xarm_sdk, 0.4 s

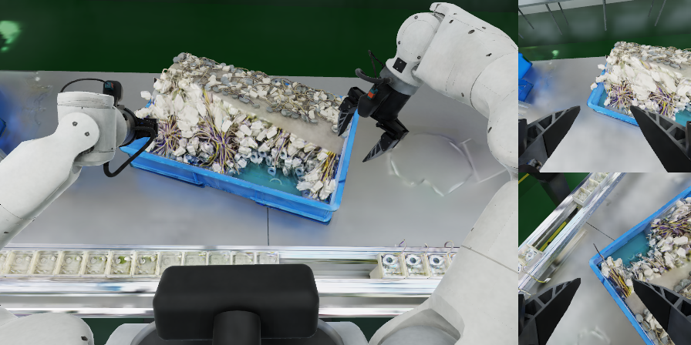R 465 -243 254, -21 30 -93, 82 57 0, 80. L 498 252 256, 66 6 -74, 1 -100 -8, 80. Camera -5 -6 850, 55 -3 -84, -1 -100 3
right.set_servo_cartesian([465.0, -243.1, 253.9, 179.9, -21.8, 125.1])
right.set_gripper_position(850)
left.set_servo_cartesian([497.6, 252.2, 256.5, -174.2, -41.5, -3.1])
left.set_gripper_position(850)

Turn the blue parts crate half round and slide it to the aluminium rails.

right.set_servo_cartesian([465.1, -243.2, 253.9, 179.8, -21.7, 125.2])
left.set_servo_cartesian([485.5, 289.7, 254.9, -163.7, -37.2, -6.5])
